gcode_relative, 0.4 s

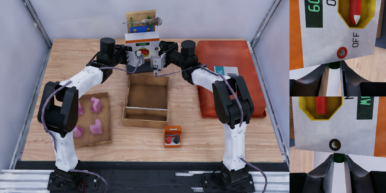R 573 -53 173, 66 73 -20, 25 4 97, 17. L 553 124 176, 79 -47 -40, -49 -8 -87, 17. Camera -164 10 947, 51 2 -86, 1 -100 -1

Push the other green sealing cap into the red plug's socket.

T1 G91 G1 X-0.5 Y1.3 Z0.2 A0.0 B0.0 C0.0 S0.0
T2 G91 G1 X0.4 Y1.1 Z-1.5 A0.2 B0.1 C0.3 S0.0
